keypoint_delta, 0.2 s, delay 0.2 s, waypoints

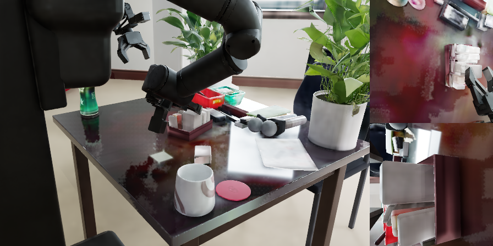R 26 377 1073, 51 54 67, -79 -1 61, 60. L -180 262 1272, 33 90 -27, -62 -1 -79, 106. Camera 475, 0 37 93, 100 0 0

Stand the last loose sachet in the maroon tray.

R500469494497500503504500498 L500500500498499497503500504
